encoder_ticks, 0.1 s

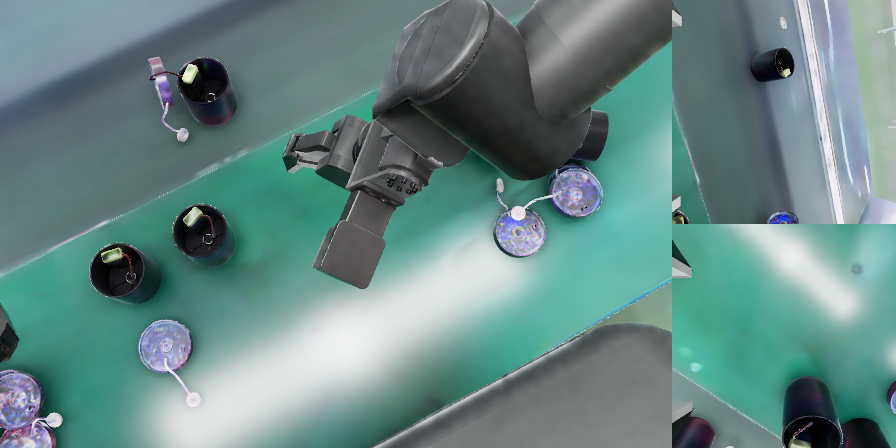R joints 67 -150 -45 -133 -31 39 14, 344 -49 94, 22 28 -93, 68 65 35, 87. L joints 24 19 31 -151 15 69 -29, 364 344 167, 80 -17 -57, -23 -97 -3, 107. Camera 153 33 786, 21 -9 -97, -42 -91 0
2809,345,1541,533,1696,2492,2205,87,2326,2261,2406,332,2214,2832,1723,107

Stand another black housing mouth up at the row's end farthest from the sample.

2681,366,1767,473,1982,2384,2211,88,2326,2261,2406,332,2214,2832,1723,107
